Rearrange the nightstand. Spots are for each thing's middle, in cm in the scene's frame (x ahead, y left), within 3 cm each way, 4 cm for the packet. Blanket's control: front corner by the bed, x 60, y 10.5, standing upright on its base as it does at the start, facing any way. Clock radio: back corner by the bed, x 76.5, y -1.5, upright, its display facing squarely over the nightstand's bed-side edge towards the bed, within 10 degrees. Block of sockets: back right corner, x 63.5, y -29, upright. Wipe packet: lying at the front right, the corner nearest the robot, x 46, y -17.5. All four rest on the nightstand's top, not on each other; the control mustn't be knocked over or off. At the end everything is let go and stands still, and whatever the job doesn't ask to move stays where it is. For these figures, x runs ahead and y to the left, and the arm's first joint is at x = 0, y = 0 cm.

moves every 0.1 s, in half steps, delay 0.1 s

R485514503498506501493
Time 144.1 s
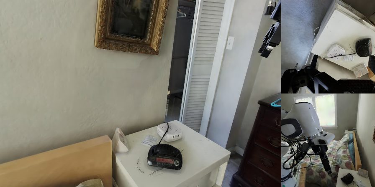C519 R606517402481597517452506412089e690432297

R470528506497514499493
R448548512496524501494
R428562516494528499500
R422568517494530499500
R420572521493532497500
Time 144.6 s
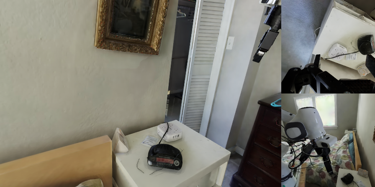C519 R601523403482597517444504417082e686430301

R418572525493534497500
R416568529493534497500
R433550527494526499500
R432550528494526499500
R427552528496530501500
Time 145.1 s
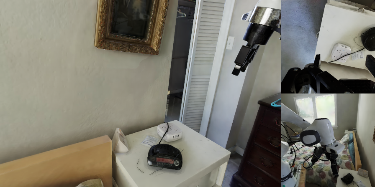C519 R589535404486598517430502429082e671425312

R419558527496534501500
R431548523496526501500
R428552523494526499500
R426556527493528500500
R417562528494532502500
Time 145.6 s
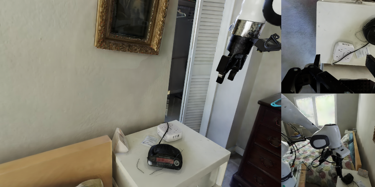C519 R579544407489598516419501441082e658424321

R429550525496526501500
R427556524496526501500
R422558525496528501500
R416564526494532502500
R430552522496526501500
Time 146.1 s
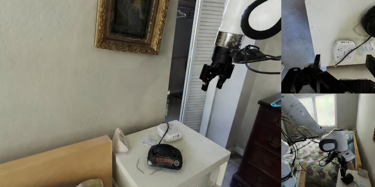C519 R569554409492599515411499455082e645426330

R427556524496526501500
R424560523496530501500
R415564525494534502500
R429552520496526501500
R425556522496526501500
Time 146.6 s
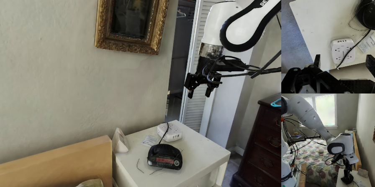C519 R558563411494599512404498471082e633431338

R424560523496528501500
R415566525494532502500
R430554519496526501500
R429558520496526501500
R426560520496530501500
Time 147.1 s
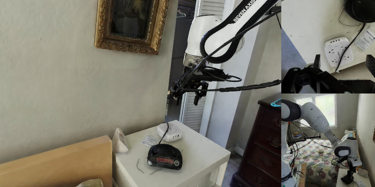C519 R547573414496599511401497486082e621438345

R418564522493534500500
R433552519494526499500
R432556521494526499500
R429558520493530497500
R422564520493534497500
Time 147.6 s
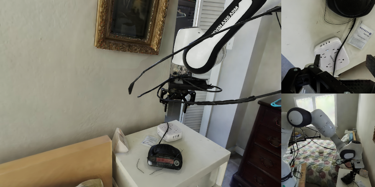C519 R537583416496600509400496502082e611448349

R435552518493526497500
R435558518493528497500
R433562519493532497500
R430566522493534497500
R430578522493534497500
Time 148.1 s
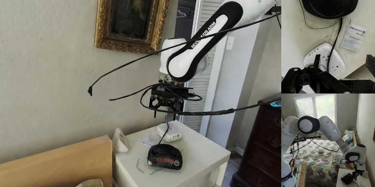C519 R526593418498600505402497520082e602459353

R433588519493534497500
R439592520496534498500
R448594519496534498500
R458590517496530498500
R466578514496528498500
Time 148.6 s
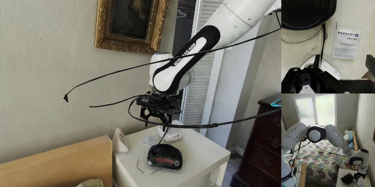C519 R518608420499600502408498539082e594475356

R473566514496520498500
R479552512498514497500
R481540511499510498500
R484532509499508498500
R487526506499508498500
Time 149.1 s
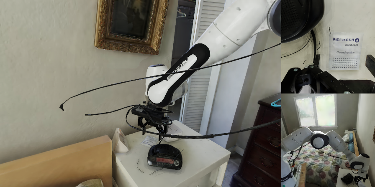C519 R515619421499600500412499547082e591486358

R492524506499506498500
R495524503
R495524503
R497526502
R497524502
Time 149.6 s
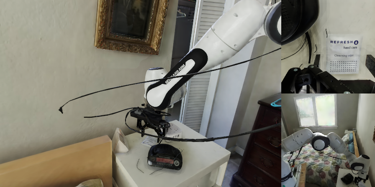C519 R514622421499600500412499548082e590490359

R498518504
R498512504
R496508505
R496504505
R496504505
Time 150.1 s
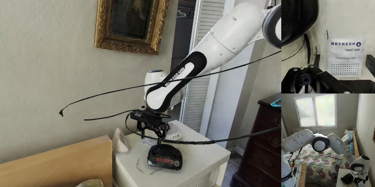C519 R514625421499600500412499548082e590491359

R496504505
R495504503
R495504503
R497504502
hold
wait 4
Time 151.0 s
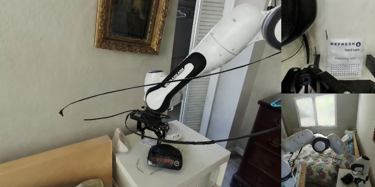C519 R514625421499600500413499549082e590492359

hold
hold
hold
hold
hold
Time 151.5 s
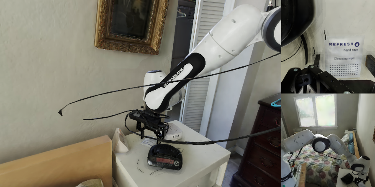C519 R514625421500600500413500550082e590493359

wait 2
R501498502500500500494
R500498500500500500494
R500498500500500500489
R502498499500500500494
R502498499500500500489
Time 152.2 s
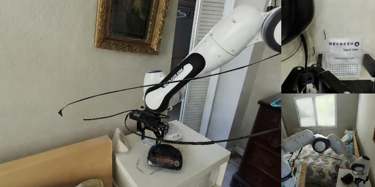C519 R514625422500600500413500550072e590493359

R502500499500500500495
R502500499500500500460
R503502498500500500460
R502502499500500500460
R502502499500500500460
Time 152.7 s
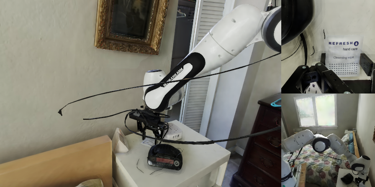C519 R514625422500600500413500550064e590492359

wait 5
R503472498
R503440498
R518398495
R534362489
R539380483
R538414478
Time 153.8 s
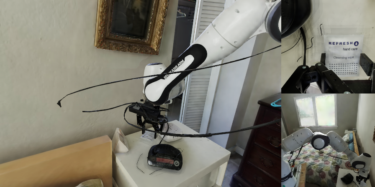C519 R513615424499600502414498550064e590487358

R535452476
R528480478
R524490481
R519490485
R514486488
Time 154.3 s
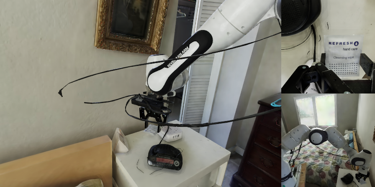C519 R516609422500600500414500551064e592479357

R510484490
R512482492
R512482492
R512482492
R512482492
R510482493
R510484493
R508486494
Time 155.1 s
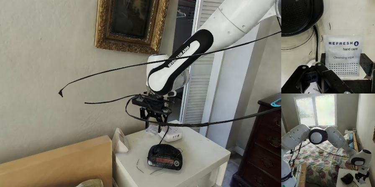C519 R517608421500600500414500551064e592478356

R507492495
R505496497
R503496498
R504496499
R503496501
R503496501
R503496501
R503496501
R503496501
hold
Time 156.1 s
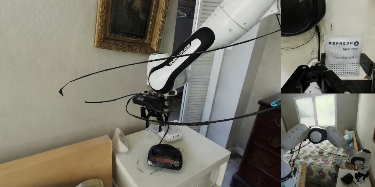C519 R517607421501600500414501551064e593477356

hold
hold
hold
hold
hold
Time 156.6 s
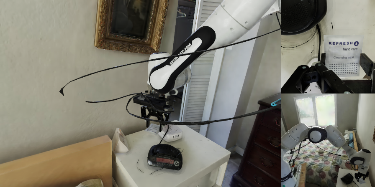C519 R518606421500600500413500550064e593476356

hold
R525502495500496500490
R555504489500490500490
R582502485500486500490
R598500481497486499490
R606494480497486499490
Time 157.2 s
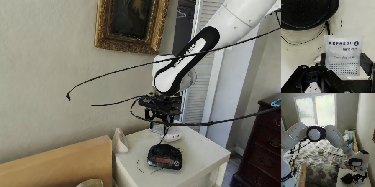C519 R524608420500600501411500545064e595472355

R606492478497486499490
R604490474498484501490
R601492474497484502490
R572492477497488502490
R567496478497488502490
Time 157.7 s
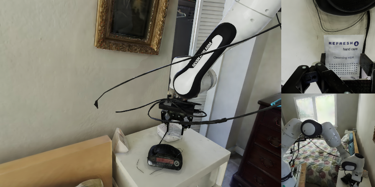C519 R543609417501600501407501537064e601463356

R570502478498486504490
R579508477498484504490
R559506483497488502490
R560514485498488501490
R559522486499486503490
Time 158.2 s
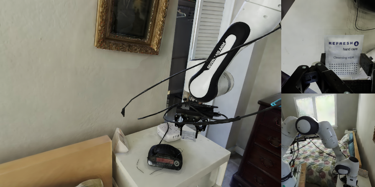C519 R558611414501600500404501529064e606458357

R560528485499486503490
R560538485498486504490
R552538488498486504490
R540536494498488504490
R523528498498492504490
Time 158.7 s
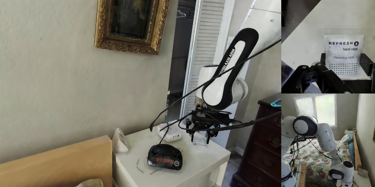C519 R570616411501600500402501520064e609457360

R513530501499494503490
R507532503499494503490
R504536502
R502536503
R502536506498496501490
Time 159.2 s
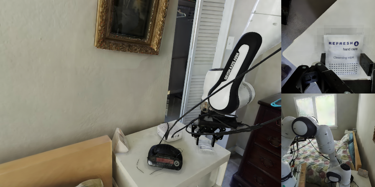C519 R575619409501600500401501516064e610458362

R501534509
R500532510
R500532510498498504490
R497528509
R492524510
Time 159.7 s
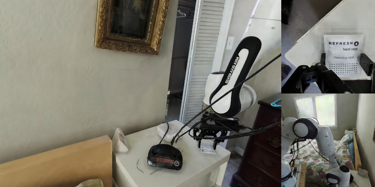C519 R577622409502600500401502514064e610460364

R490520510
R487518509
R487518509
R487518509
R490516510
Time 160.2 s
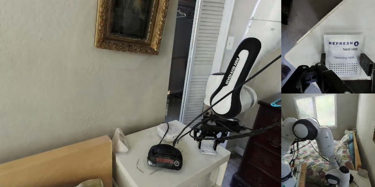C519 R578623409501600500401501514064e610460365

R491514511
R494510509
R495504506
R493502505
R495502503
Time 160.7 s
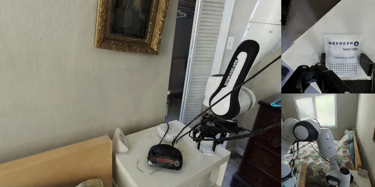C519 R577625410500600499401500514064e611462366

R495502503
R495502503
R495502503
R495502503500498500515
R497502502500498500515
R498502501500500500515
R500502500500500500509
hold
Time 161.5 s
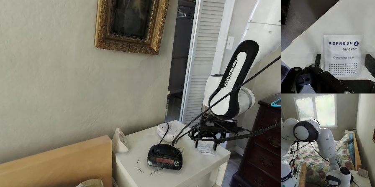C519 R576625410500600500401500513079e611462366

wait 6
R496478501502498499500
R491458501504496499500
R483418500507492500500
R476384497509490499500
R454368493510488498480
R437366483509486496480
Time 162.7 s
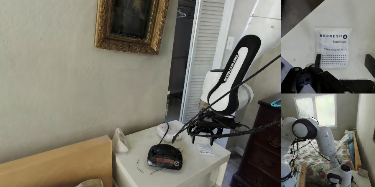C519 R571618413498600504400497509078e611459363

R425396476508490494483
R422428476507494495493
R424456482505496494500
R424474492505496494500
R422480500505496494500
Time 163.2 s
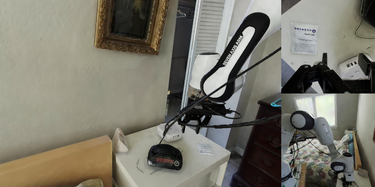C519 R555602410496599509400496499059e609451352

R419486505507498495500
R414490506508498494500
R411492505508498494500
R410492504507498493500
R409490505507498493500
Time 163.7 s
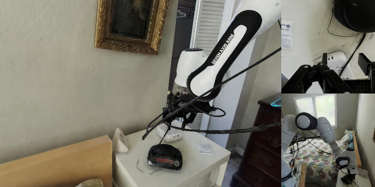C519 R538599410495599513400496494059e603454348

R408490508508498494500
R409488509508498494500
R408490508508496494500
R405488507510496493500
R405488507510498493500
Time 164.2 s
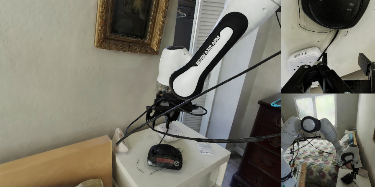C519 R520597410494598517401496488059e597460346

R402490507511498495500
R401492508511498495500
R404494508511496495500
R401500508511496495500
R401504508511496495500
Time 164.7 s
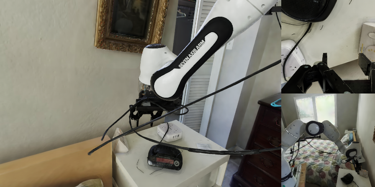C519 R503595410493598521402497482059e591468344

R404508508511498495500
R425506508509500496500
R435508508509500496500
R444508507509500496500
R450506505509502496500
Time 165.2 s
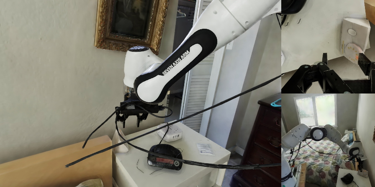C519 R489598411492597524402498478059e586480344

R453504503508502497500
R458502500507502495500
R466500499507502495500
R467498498507502495500
R472496498507502495500
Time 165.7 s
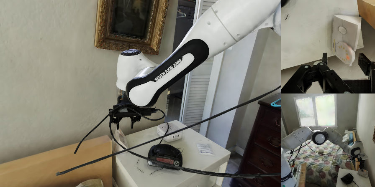C519 R483600412492596525403498476059e584488345

R472496498507502495500
R474496498506502498500
R481494496506504498500
R486492497505504497500
R491490497505504497500
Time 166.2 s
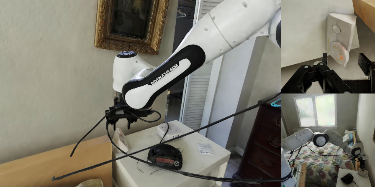C519 R479601412491596526403498475059e583492345

R492488496505504497500
R494488495505504497500
R497488495504504495500
R497488495504504495500
R497488495504504495500
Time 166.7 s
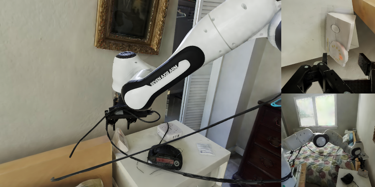C519 R479602412491596526403498475059e583493345

R495488496505504497500
R495488496505504497500
R495488493503504498500
R495492493
R498492494
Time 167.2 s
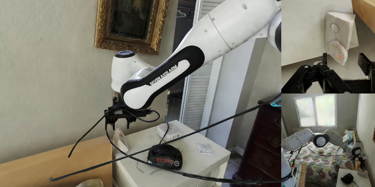C519 R478601412492596527403499475059e582493344

R498492494
R498492494
R498492494
R498492494
R498494494
R498496497
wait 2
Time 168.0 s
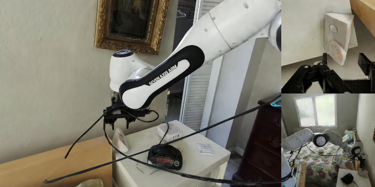C519 R478600411493596528403500477059e582493343

hold
hold
hold
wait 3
R499518506500502500500
R501538512500504500500
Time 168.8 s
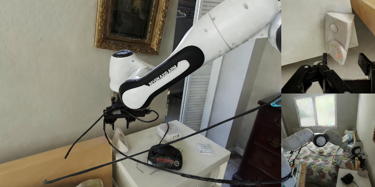C519 R478600411494596528403500477059e582494344

R498556518
R495566521
R493560522
R489550520
R489536515
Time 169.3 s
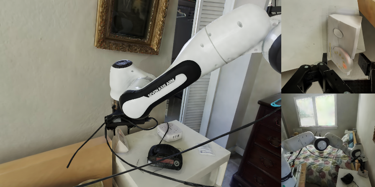C519 R479610414495596529402502478059e582503345

R487528514
R490516510498500504460
R490508507498502504460
R493502505497502502460
R495500503497502502460
